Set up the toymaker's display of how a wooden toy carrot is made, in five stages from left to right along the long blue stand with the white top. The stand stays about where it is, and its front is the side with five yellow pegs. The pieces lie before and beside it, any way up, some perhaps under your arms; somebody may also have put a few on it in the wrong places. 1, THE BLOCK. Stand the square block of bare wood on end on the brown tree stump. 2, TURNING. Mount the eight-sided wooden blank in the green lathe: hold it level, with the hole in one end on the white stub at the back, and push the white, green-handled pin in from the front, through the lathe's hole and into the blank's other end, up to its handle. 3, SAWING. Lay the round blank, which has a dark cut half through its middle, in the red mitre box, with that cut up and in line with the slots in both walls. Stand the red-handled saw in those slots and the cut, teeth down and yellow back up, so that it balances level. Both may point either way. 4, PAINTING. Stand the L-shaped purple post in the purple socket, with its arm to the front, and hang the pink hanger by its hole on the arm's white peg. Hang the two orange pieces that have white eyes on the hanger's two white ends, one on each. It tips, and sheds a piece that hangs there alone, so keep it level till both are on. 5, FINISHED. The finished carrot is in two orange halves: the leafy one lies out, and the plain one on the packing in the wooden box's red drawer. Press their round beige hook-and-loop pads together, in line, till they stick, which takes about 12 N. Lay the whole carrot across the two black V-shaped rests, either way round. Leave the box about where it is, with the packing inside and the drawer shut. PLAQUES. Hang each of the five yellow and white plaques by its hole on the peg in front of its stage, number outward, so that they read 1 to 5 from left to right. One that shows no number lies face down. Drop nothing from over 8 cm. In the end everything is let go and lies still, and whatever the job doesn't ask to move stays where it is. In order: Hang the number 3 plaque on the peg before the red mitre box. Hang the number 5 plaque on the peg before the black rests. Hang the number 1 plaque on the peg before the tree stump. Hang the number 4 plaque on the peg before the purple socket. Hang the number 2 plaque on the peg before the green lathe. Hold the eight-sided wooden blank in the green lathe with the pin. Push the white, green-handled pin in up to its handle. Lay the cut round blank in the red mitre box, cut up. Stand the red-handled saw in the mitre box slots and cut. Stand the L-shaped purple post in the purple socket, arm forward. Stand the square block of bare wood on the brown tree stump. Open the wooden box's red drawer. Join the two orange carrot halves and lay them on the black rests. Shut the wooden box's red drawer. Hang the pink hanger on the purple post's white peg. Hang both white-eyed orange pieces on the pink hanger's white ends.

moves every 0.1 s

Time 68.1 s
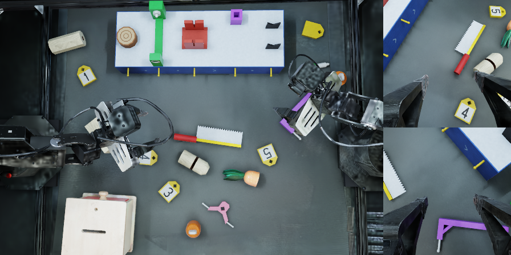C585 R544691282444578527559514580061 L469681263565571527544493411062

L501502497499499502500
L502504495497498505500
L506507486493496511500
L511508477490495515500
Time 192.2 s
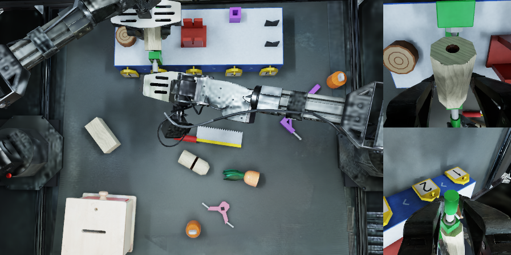C585 R465688291445580524417444497017 L466688320497600499600503500040

L504472497502500497490
L504475496
L504477496
L505485496501500499490
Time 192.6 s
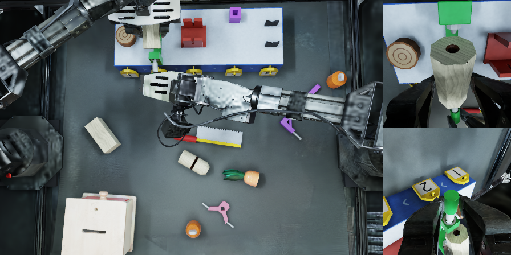C585 R465688291445580524417444497017 L466685320497600499600503501040

L505490496
L504492496
L504492496
L503493496
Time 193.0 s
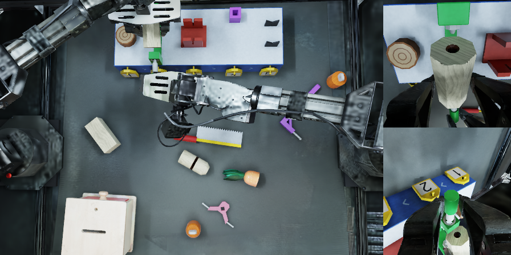C585 R465688291445580524417444497017 L466684320497600499600503501040

L503492495
L503493495
L503493496
L503493496
L503494497
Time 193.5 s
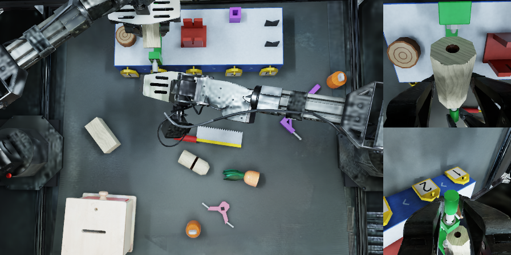C585 R465688291445580524417444497017 L466684320497600499600503501040

L504493498
L503494498
L501497499
hold
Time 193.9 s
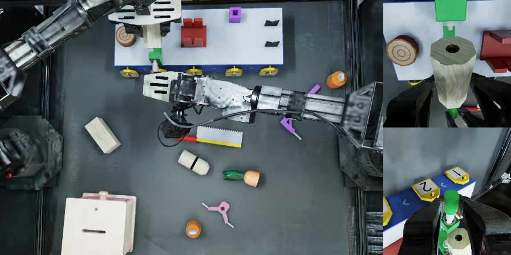C585 R465688291445580524417444497017 L467683319498600500600502501040

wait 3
L500500499499500500490
L500500500498500500490
L500500500496500500490
L500502500495501500490
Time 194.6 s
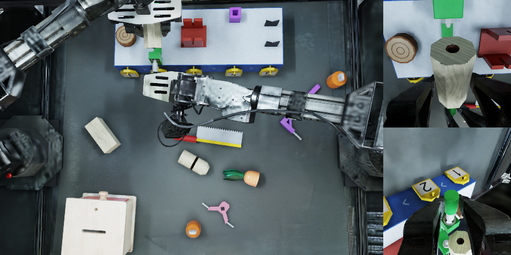C585 R465688291445580524417444497017 L467681319499600498600501500040

L499505500493501501490
L498507501492500501490
L498507502492500501490
L498508502492500501490
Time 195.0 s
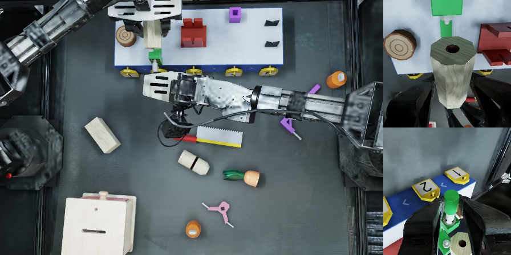C585 R465688291445580524417444497017 L468681318499600491600501500040

L498507502492500501490
L498507501492500501490
L498507501491500501490
L498507502491500501490
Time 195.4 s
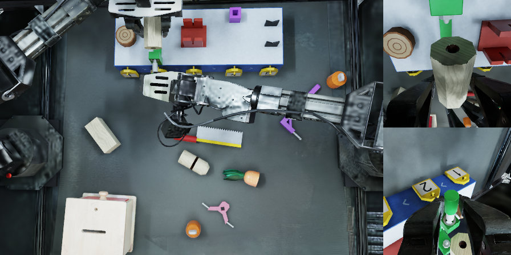C585 R465688291445580524417444497017 L468681318499599483600501499040

L498506501491500501490
L498507501492500501490
L498507501492501500490
L498508502492501500490
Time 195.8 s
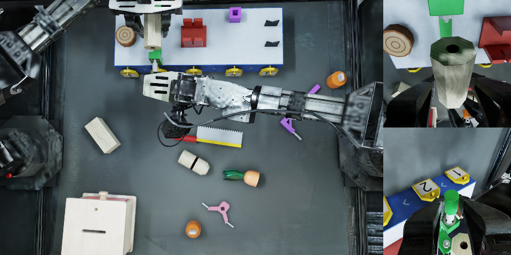C585 R465688291445580524417444497017 L468681317499597475600501498040

L497513501493500501490
L495517499494499502490
L496519499496500502490
L495522498496500502490
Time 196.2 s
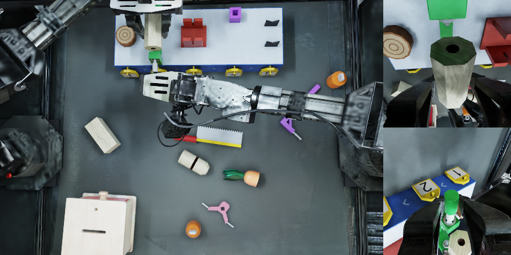C585 R465688291445580524417444497017 L468684317499596472600501499040

L496524499497500502490
L495525499497500502490
L495523498497500502490
L495522498497500502490
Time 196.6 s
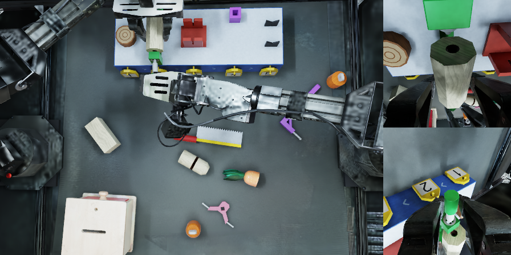C585 R465688291445580524417444497017 L468688317499596472600501499040

L495519498497500502490
L495517498497500502490
L497511502
L498508505498500501490
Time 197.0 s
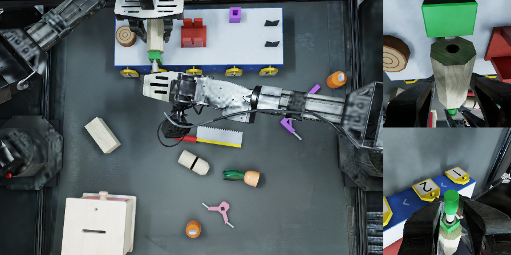C585 R465688291445580524417444497017 L468691317499596472600501499040

L499506507
L498505509
L497506507
L497506505
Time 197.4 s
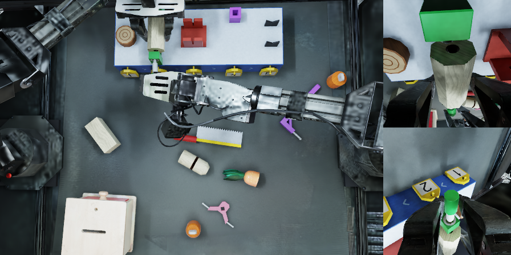C585 R465688291445580524417444497017 L468690318498596471600501498040

L497506505
L497507505
L497507505
L497507504
L496505505
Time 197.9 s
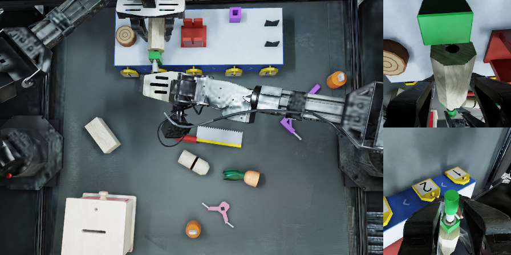C585 R465688291445580524417444497017 L468691318498596470600501498040

L496503505
L496502505
L498501504
L498501503
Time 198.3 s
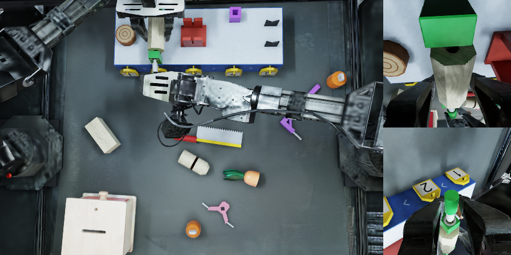C585 R465688291445580524417444497017 L468692319498595470600501498040

L498500502
L498499503
L501499498
L502498497
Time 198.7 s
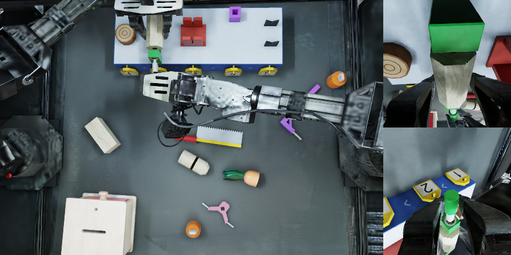C585 R465688291445580524417444497017 L467692320498596470600501499040

L502498497
L502499497
L502498497
L502499497
L502499497
L501499497
L502498497
L501499499
R500500501 L501499499
R499500501501501500490 L501499498
R499501501500502500490 L501499498
R498502503500503500490
R497502504500504499490
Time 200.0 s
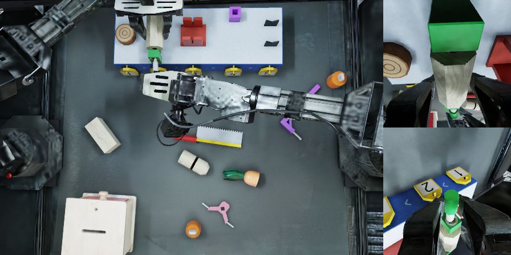C585 R465688292446580526417445499017 L467692320498596470600501499040

R496501504501504499490
R497500502501503500490
R497500501
R498500498
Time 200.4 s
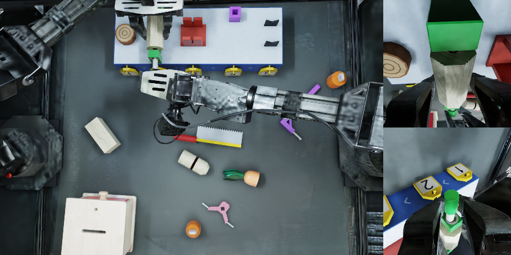C585 R464689293447580528416445501017 L467692320498596470600501499040

R499500498
R498500498
R499500498
R498500498
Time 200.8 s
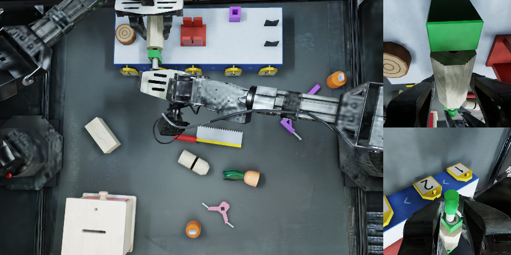C585 R464689293447580528417445501017 L467692320498595470600501499040

R499500498
hold
R499499499
hold
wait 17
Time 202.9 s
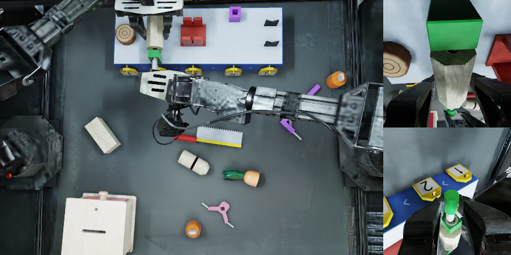C585 R464689293447580528417445501017 L467692320498596470600501499040

R499499500500500500508
hold
hold
R501502501
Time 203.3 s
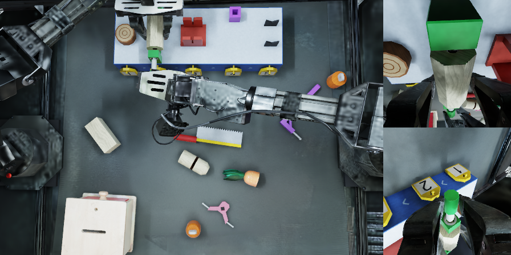C585 R463688293447580528417445501018 L467692320498596470600501499040

R500500501
R500500503
R500498504
R500499506
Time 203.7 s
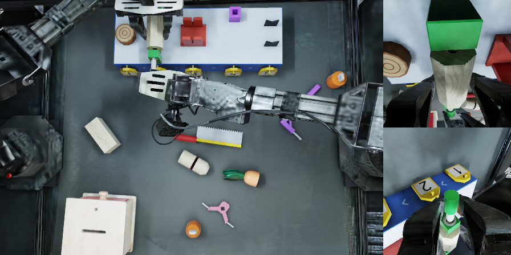C585 R463688293447580528417445501018 L467692320498596470600501499040

R500500508
R501500510
R502500512
R501498512
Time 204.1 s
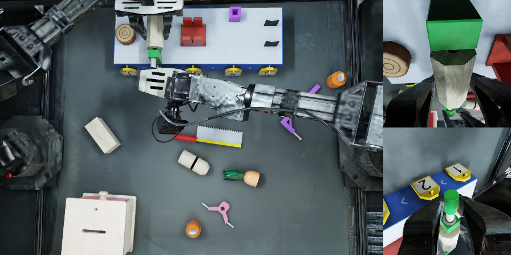C585 R463688294447580527416445500018 L467692320498596470600501499040

R501499515
R502499519
R502498519
R503498521
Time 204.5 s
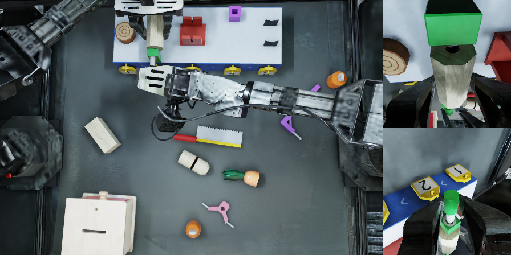C585 R463689295447581526416445500018 L467692320499596471600501499040

R504498519
R504499518501503500500
R502498510
R502498510
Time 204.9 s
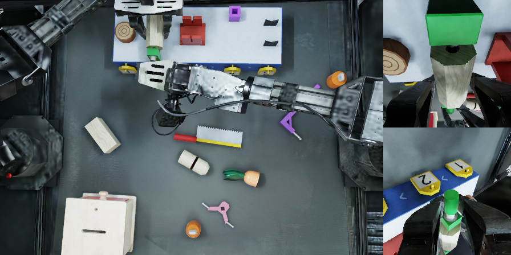C585 R463689298447580527416445500018 L467692320498596471600501499040

R502498508
R502498508
R502499508
R502500506 L500501498
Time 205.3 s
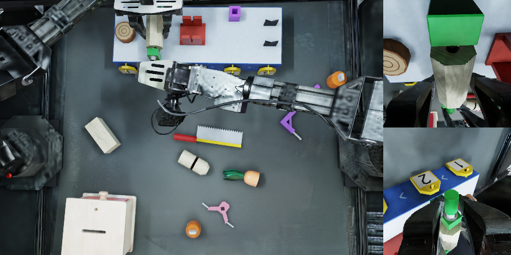C585 R463688298447580528416445501018 L467692320498596471600501499040

R502498507 L500501498
R502499506 L501500499
R502499506
R502498506
R502500505
R502500505
R502500505
R502500505 L501502499
R502500504 L501501498
R501499504
R501499504
R502499504 L501501498
R502500504
R501500503
R501500503 L502500498
R501500502 L501500499
R501500503 L501501498
R501500502 L501501498
R501500502
R501499502 L501501498
R501500502
hold
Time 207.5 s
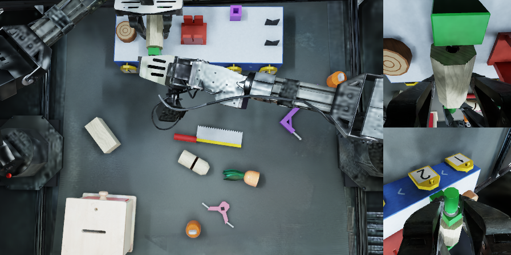C585 R464688301448580529417445502018 L467692320498596471600501499040

R498500494
R498500493
R498500494
R498500494
R498500494 L500499500500500500508
R498500494 L500499501
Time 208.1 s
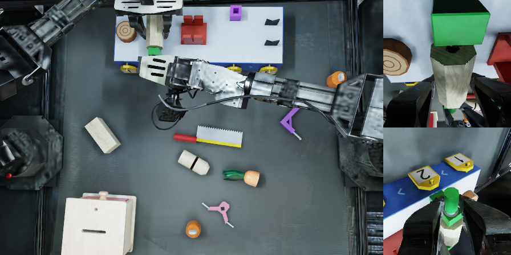C585 R464688301448580529417445502018 L467692320498596471600501499040

R498499495 L501499502
R498499495 L501499504
R498500495 L502499504
R498500495 L501500505
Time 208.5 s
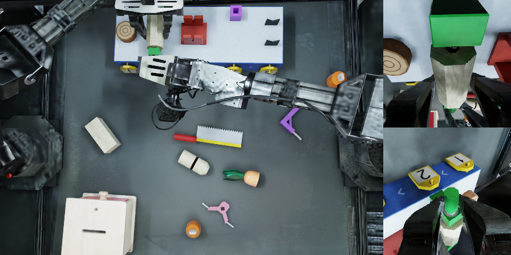C585 R464688301448580529416445502018 L467692320497595470600502498040

R498500496500499500514 L501499504
R498500496 L501500504
R498501494 L501499505
R497500493499499500495 L500499506
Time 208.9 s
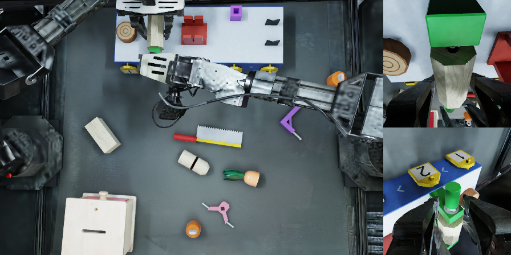C585 R464688302448580530416445502030 L467692320497595470600502498040

R497500492499499500495 L499500505
R498501493500499500495 L499499506
R498501494500499500495 L500499505
R499501497 L499499504
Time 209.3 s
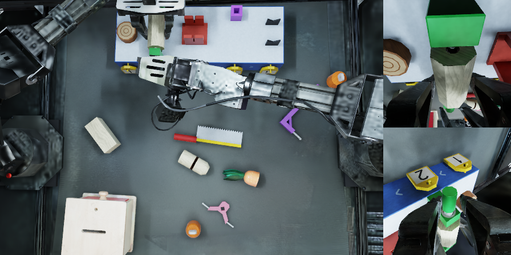C585 R463688301448580529416445501023 L468692320498595470600502498040

L498500504
L498499504
L498499504
L498500503
R501502501500500500495
R500501500500500500495
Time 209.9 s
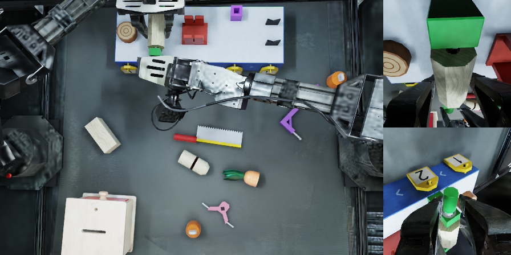C585 R464688301448580529416445502020 L468692321498596471600501498040

R500501500500500500495
R500499499500500500495
R499500499500500500495
R500500500500500500495
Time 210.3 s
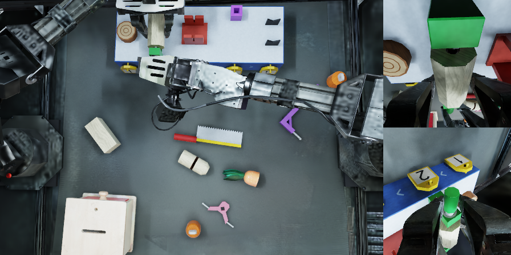C585 R464688301448580529416445502018 L468692321498596471600501498040

R500500500500500500508
hold
R500500502
R500499503500499501500
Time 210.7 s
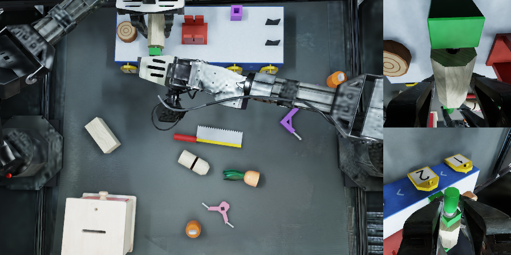C585 R464688301448580529416445502018 L468692321498596471600501498040

R500499503
R500500503
R500499503
R501499503
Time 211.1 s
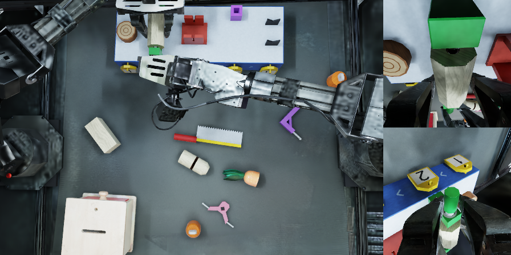C585 R463688301447580528417445502018 L468692321498596471600501498040

R500500503
R501500503
R501499503
R501500503
R501500502
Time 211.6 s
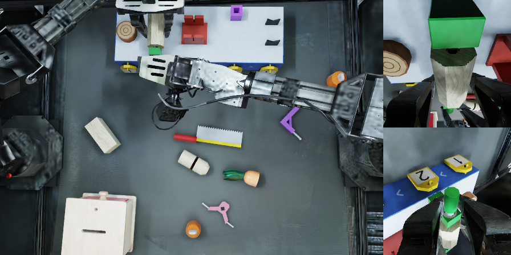C585 R463688301447580528417445501018 L468692321498596471600501498040

hold
L500500500
L500500501498501500500
L499501502
L499500503498501499500
R501500500499500500514 L500501502
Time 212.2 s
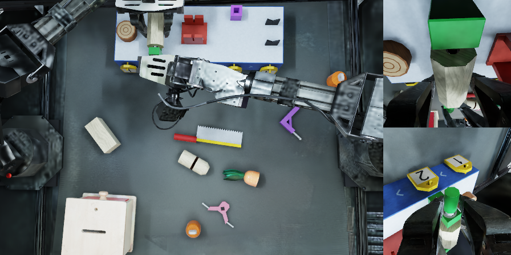C585 R463688301447580528417444501020 L467692321498595470600501497040

L500501502
R501500501499501500496 L500502502
R500500500500501500495 L500502502
R500500499500500500495 L500501502
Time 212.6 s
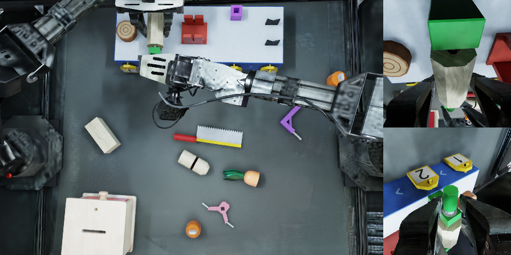C585 R463688302447580528417444501023 L467692321498595469600501497040

L500501503
hold
hold
hold
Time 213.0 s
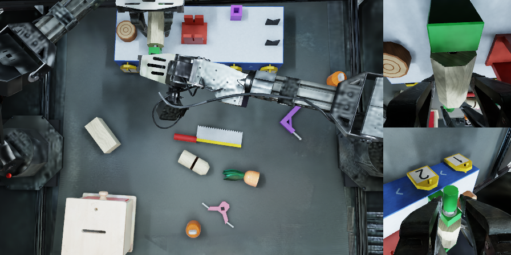C585 R463688302447580528417444501022 L468692322499595469600501497040

hold
R500501499500500499495
R500500500500500500495
R500500499500500500495
R499499499500500500495
